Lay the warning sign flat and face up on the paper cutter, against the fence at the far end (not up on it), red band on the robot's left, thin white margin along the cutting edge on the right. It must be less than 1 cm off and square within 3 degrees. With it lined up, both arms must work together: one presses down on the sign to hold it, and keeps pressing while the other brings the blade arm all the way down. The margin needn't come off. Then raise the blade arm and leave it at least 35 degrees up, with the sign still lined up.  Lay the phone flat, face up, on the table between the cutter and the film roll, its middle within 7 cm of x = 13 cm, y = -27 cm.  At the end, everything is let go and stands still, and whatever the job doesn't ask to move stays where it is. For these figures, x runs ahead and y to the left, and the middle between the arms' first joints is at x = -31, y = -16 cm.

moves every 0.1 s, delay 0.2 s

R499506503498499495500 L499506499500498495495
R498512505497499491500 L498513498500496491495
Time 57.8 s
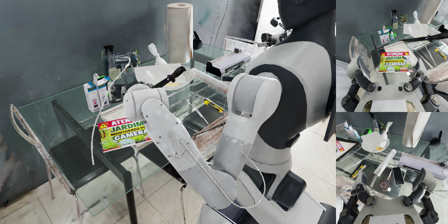C535 R626608582412527539540497592127e702643502 L467600432467526591594501534126e536641359

R497520508495498486500 L498522498500495486488e515493482
R497525510493498482500 L497526498501494483491e517490476
R497526511493498481494e516462522 L497530496500493481486
R496526511493498481494e514460522 L497530496500492481491
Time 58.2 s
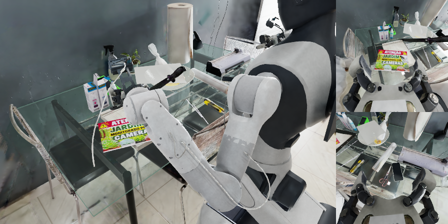C535 R626614584416542536538496592127e704638506 L466605431465529589591487540117e538640356

R498527511493498480494 L497529497500493481486e511488481
R498527511493497480500 L497528497500493481491e511483477
R497527511492498481500 L497531495499493481486
R497527511492498481500 L497530496500493481491
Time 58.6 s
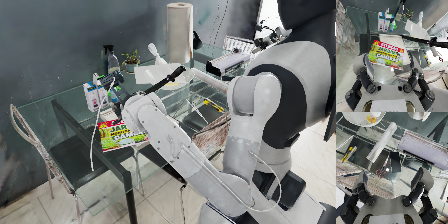C535 R624624589430566529534495594120e708623516 L465615430465537586579463548101e543637350

R497527511493497480495 L497528497501493481486e504488488
R498527511493498480495 L497528497501493481491e503485486
R498527510492498481494 L497530496499493481486
R498527510492498481500 L497529496500493481490
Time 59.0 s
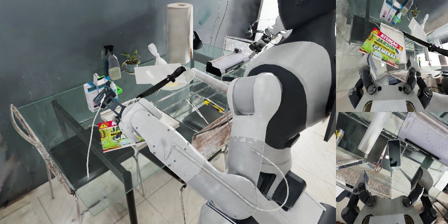C535 R623634593450584519530496595116e705609527 L464625429467545583561443555085e545633345

R499527510493498480500 L497528497501493481486
R499527509493498480500 L497528497501492481491e497491494
R499532508494498483500 L497526497500493483486e496489493
R498536508495498485500 L497527496499494483490
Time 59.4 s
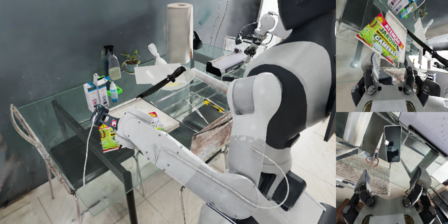C535 R622644597474596509526498597112e695595537 L463636428472552580537429559069e544630343

R499528504496499490500 L498519497500496488494
R498528502497500493500 L499515498500496491491
R496534502497500494500 L499515499501496490492
R496539500497499493500 L498516499501496488494e494494498
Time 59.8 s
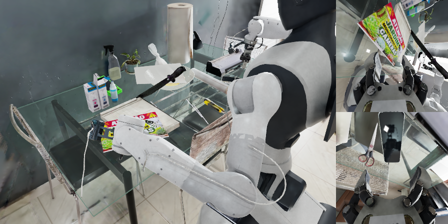C535 R620656600491600503524499597112e684588544 L462644427477558578518423562056e542627342

R498527500498499495500e482492506 L498511499500497492500e495492497
R501512500e491490502 L498517499499496490494
R503501502 L498522500500495487495
L498520500501495489500
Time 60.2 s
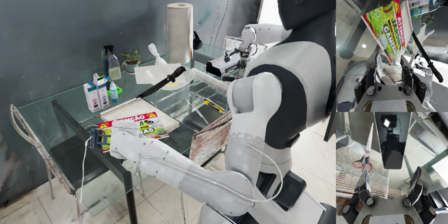C535 R619668600497600500523501597112e677586547 L461649427481560578503421561048e541626342

L498515502501496492500
L499513503500497493500
L499511503500498494500
Re497490499 L499509502500498495500
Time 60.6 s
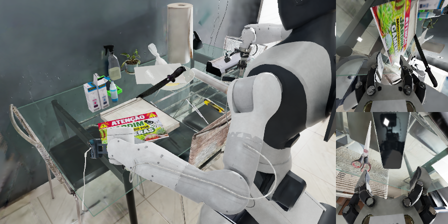C535 R619668600498600500523501597112e676585547 L461656427485562577488421560045e539627343

Re497489499 L499508502500498496500
R502499501 L499506502501499497500
L499505502501499497500
L499505501e497497499
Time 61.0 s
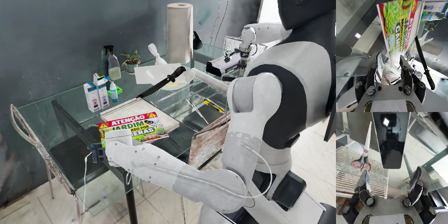C535 R619667600498600500523500597112e675583547 L460660428487562577481422560045e538627344

L499505501500499497500e497496499
L500506500
Re497491499 L500503500
Re498492499
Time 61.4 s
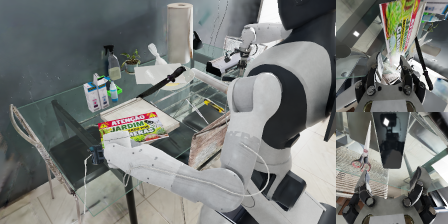C535 R619668600498600500523501597112e675582547 L460661428488562577478422559045e537627344

hold
hold
hold
hold
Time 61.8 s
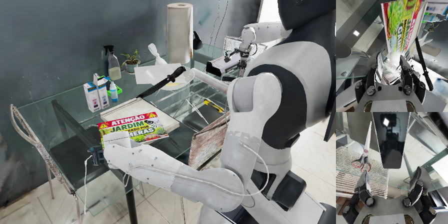C535 R619667600498600500523500597112e674581547 L460662428488563577478423559045e537627344

hold
hold
hold
hold
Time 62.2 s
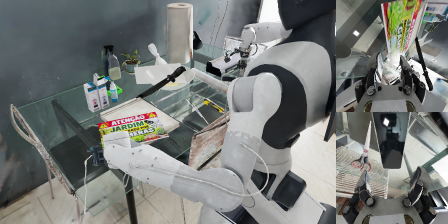C535 R619668600498600500523501597112e674581547 L460662428488562577477423559045e536627344

hold
R496512500500500500482 L499513505
R492521501500501500482 L497523509
R495523501500501499489 L499525509
R498518501 L498517510
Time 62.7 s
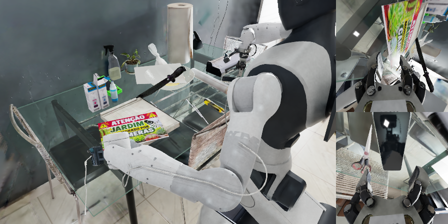C535 R618670601497600500523501597101e673581547 L459665429488562577478423559045e536627345

R500515501 L497510512
R501512501 L497507512
R501510501 L497506509
R501507501 L498505507
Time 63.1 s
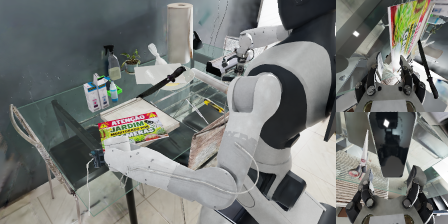C535 R616677601497600500524501597095e670583549 L458671434488562577477423559045e534629348

R501506501 L498503506
R501506501 L498501505
R502506501 L498501505
R502505501 L498501505
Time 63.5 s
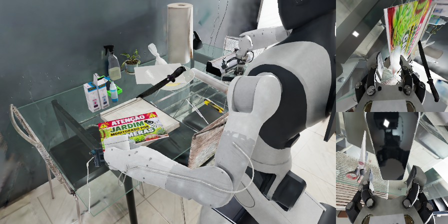C535 R616679601497600500524501597095e669584549 L457672436488562577477423559045e533630349

R502505501 L499501505
R501505501 L499501504
R501503501 L499501502
R502502501
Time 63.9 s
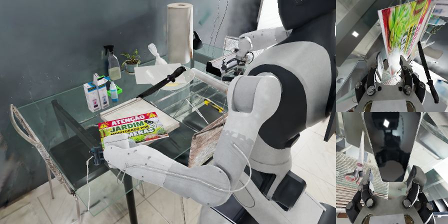C535 R616681601497600500524501597095e669584549 L457672438488562577477422559045e532631350

R502501501
R502501501
R502501501
R502501501
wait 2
R500501500
R500501500
R500502500
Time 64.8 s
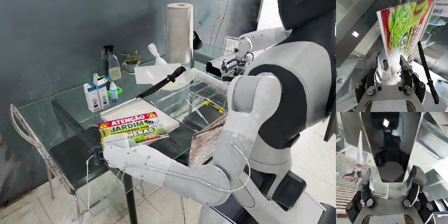C535 R617682601498600500524500597095e668585549 L456672439488562577477423559045e531631351

R500502500
R500503500
R500503500
R500503500
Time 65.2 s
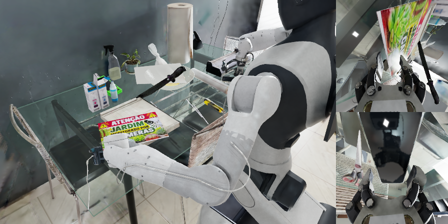C535 R617683601498600500524500597095e668585549 L456673439488562577477423559045e531631351

R499502500
R499502499
R500500500
hold
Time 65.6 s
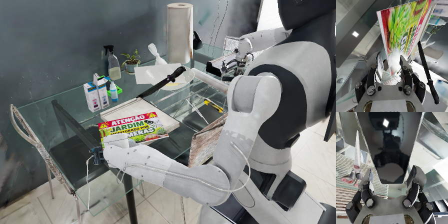C535 R617683601498600500524500597095e668585549 L456673439488562577477423559045e531631351

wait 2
R499499498500500500494 L500500500500500500470
R499498497500500500494 L500500500500500500470
R499498498500500500460 L500500500500500500481
R500499499500500500460
R501500500500500500460
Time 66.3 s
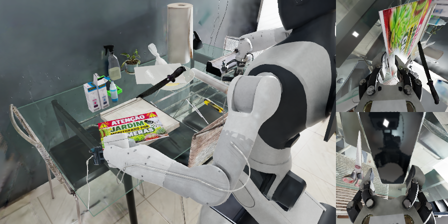C535 R616683601497600500524500597084e668585549 L456673439488562577477423559018e531631351

R501501500500500500460
R501501500500500500460
R501501500500500500460
hold
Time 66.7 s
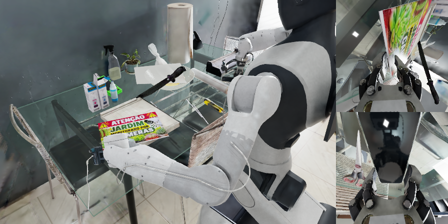C535 R616682601497600500524500597077e668585549 L456673439488562577477423559017e531631351

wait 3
R502494498 L500491499505500501493
R503487497 L501482499509500503493
R502477496 L500472500514499505491
R500471496 L499466502518499506493
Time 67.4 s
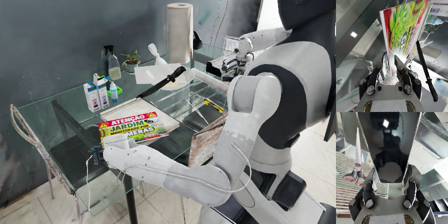C535 R617681600498600500524500597077e669584549 L456670439487559580479420556015e532631351

R494464493500496501490 L498464504518499506500
R488459490500493501490 L498464504517499506500
R479462487501491502490 L509475505511493505495
R474467486501490502490 L519487504506486503500
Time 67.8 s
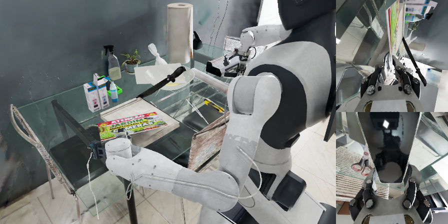C535 R618670597499600499521501598077e673581547 L456656440483537591485408535004e539636351

R480478488500492501490 L521495503503489501500
R477487488501490501490e486483499 L521498503502489501500
R471494483501487501490e481482500 L523501504502485502500
R478495486500490500490 L522502505502489501499
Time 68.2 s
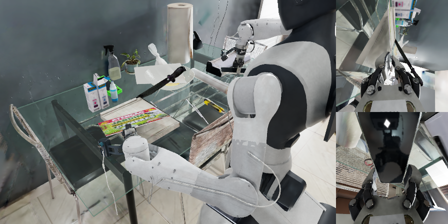C535 R611660593498600499510501599077e673577546 L460651442469529591485405526002e551642352

R478498486500490500490 L522501507502489500499
R472499484500488500490 L523502507502485501499
R474499484500489500490 L524503509503489501499
R475499484500490500490 L523505510502489500499
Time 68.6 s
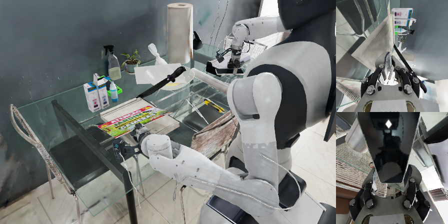C535 R600659586498600499493501600077e666572546 L467652443449526582482404520002e570646357

R471500482500488500490 L523510511501486500499
R473499484500489501490 L523508511501489499499
R474499484500489501490 L513509507499496496514
R471499483500487500490e477493498 L505512502496500494507
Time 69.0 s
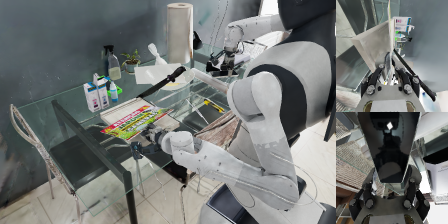C535 R590659579498600499478501598077e658570547 L475655447434525571480403515002e586647363

R474498485500489501490e479494498 L501510500496500495500
R475499485501490501490 L501510499495500493500e494504503
R472500483501488500490 L502512499492500489500
R474499483500489500490 L500506500493500492500
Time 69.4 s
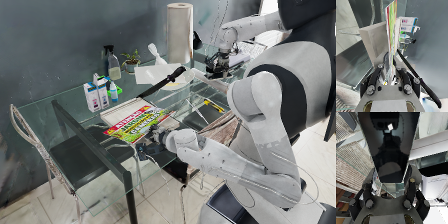C535 R580660573498600499463501593077e650568546 L477661447435534568472406520008e588647364

R474499485500490501490 L499505500494500493509
R471499483500488501490 L500511499492500489509
R474498484500490501490 L499508500493500492506
R476504486500490500490 L502500497498500498500
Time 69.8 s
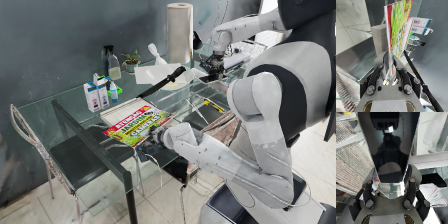C535 R570660567498600498449500586077e642568546 L478666447442551564458414530012e583648365

R474510485500488500490 L509500494
R481507487499492501490e485510500 L507500494
R488511492e491511502 L507500494e505493490
R490516496 L507499494e505492489
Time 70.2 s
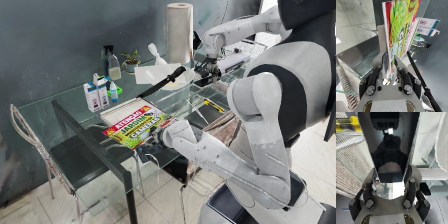C535 R560662560499600498437501577077e634570545 L480668446444555562455417533016e582648364

R491518493 L508501493
R494509495 L505500496
R495507497 L502500498
R494508498
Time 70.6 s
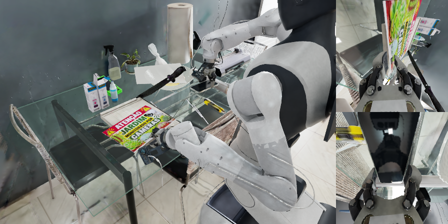C535 R558668558498600498436501577077e630574545 L482668444444555562455417533016e584646361

R495509497
R496507498 Le496497494
R496505498e493497497 Le495497493
R496504498e493496496
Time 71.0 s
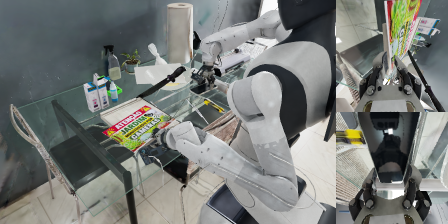C535 R557672558498600498436501577077e629575545 L483668444444555562454417533016e584646361

R498503500
R498503501
R498503500
R498503499
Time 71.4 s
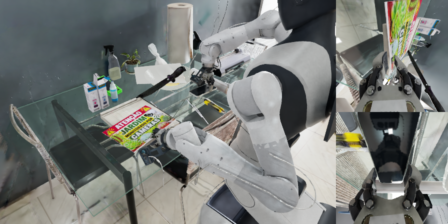C535 R556674557498600497436501577077e627575544 L483668444444555562454417533016e584645359

R498501500 Le495497493
Re496496497 Le495497493
Re496495497
R499498500
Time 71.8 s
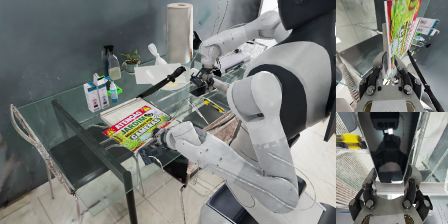C535 R555676557498600497436501577077e626576544 L483668444444555562454417533016e583644358

R499497500
R499498500
hold
hold
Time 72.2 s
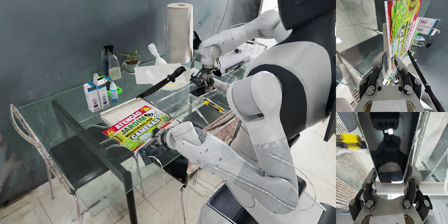C535 R555675557498600498436501577077e626575544 L483668444444555562454417533016e583644358

hold
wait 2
R497507498 L492495499499507502500
R495514496 L484490498498515504500
R497516497 L476488493497517506500
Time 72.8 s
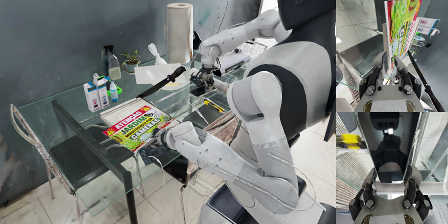C535 R555675557498600498436500577077e625575544 L483667444445555563455417534016e581643356

R499512499 L476489493497516506500
R500509501e492500496 L475492493497516505500
R500509501e492498496 L475494493497516505500e455479483
R501505503 L474496492497516506507
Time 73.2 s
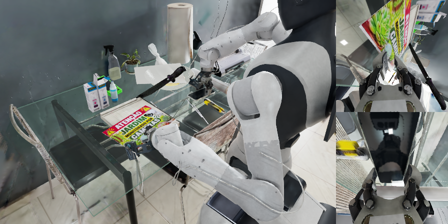C535 R554680556498600497436501577077e624577544 L478664443457554572469416544016e567639348

R501502503 L475498493497516505507
R500501501501500499518 L473500493497516505509
R501501500501500499518 L473500494497516505505
R501501500500500500516 L474501494497516505508
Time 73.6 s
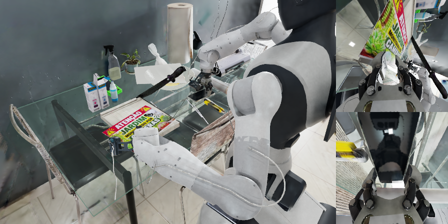C535 R554682556498600498436501577077e622576542 L469662441474554580490416553022e548630343

Re496494496 L474501494497516505505
R501489501e498487494 L474501494497516505508
R501476501 L474500495497517504505
R497467499 L476500495498515504508
